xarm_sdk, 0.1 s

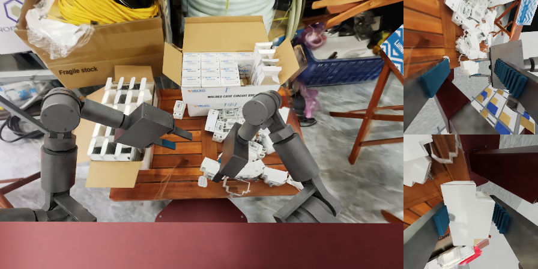R 249 -54 159, -29 35 -89, -91 18 36, 49. L 312 66 264, 6 -70 -71, 7 -71 70, 68. Base. Head 0 62. Camera 60 0 782, 47 0 -88, 0 -100 0
right.set_servo_cartesian([249.0, -54.2, 158.8, 157.8, 15.3, -107.3])
right.set_gripper_position(560)
left.set_servo_cartesian([312.2, 65.7, 264.4, 135.3, 0.5, 5.2])
left.set_gripper_position(778)
base.move(0.0, 0.0, 0.0)
head.move(0.0, 61.9)

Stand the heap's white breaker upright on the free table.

right.set_servo_cartesian([256.5, -39.7, 171.2, 151.3, 14.5, -123.0])
right.set_gripper_position(72)
left.set_servo_cartesian([312.2, 65.6, 264.5, 135.3, 0.6, 5.1])
left.set_gripper_position(753)
base.move(-0.2, 0.0, 0.0)
